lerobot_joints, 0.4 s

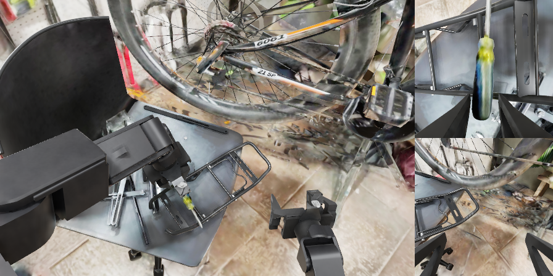R joints 4 5 -2 -104 -4 1 32, 444 -227 91, 93 1 -37, 1 -100 2, 100. L joints 75 -11 -100 57 -35 -58 40, 513 51 71, -12 -25 -96, -45 88 -17, 35. Camera 156 42 826, 53 -9 -84, -8 -100 5
{"right_j1.pos": 4.5, "right_j2.pos": 4.8, "right_j3.pos": -1.5, "right_j4.pos": -104.1, "right_j5.pos": -3.9, "right_j6.pos": 0.8, "right_j7.pos": 31.6, "right_grip.pos": 100, "left_j1.pos": 74.6, "left_j2.pos": -11.0, "left_j3.pos": -99.5, "left_j4.pos": 57.4, "left_j5.pos": -34.8, "left_j6.pos": -57.9, "left_j7.pos": 39.7, "left_grip.pos": 35}

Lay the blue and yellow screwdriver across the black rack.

{"right_j1.pos": 4.5, "right_j2.pos": 4.8, "right_j3.pos": -1.5, "right_j4.pos": -104.1, "right_j5.pos": -3.9, "right_j6.pos": 0.8, "right_j7.pos": 31.6, "right_grip.pos": 99, "left_j1.pos": 74.7, "left_j2.pos": -11.1, "left_j3.pos": -99.2, "left_j4.pos": 57.9, "left_j5.pos": -34.6, "left_j6.pos": -58.4, "left_j7.pos": 39.5, "left_grip.pos": 36}
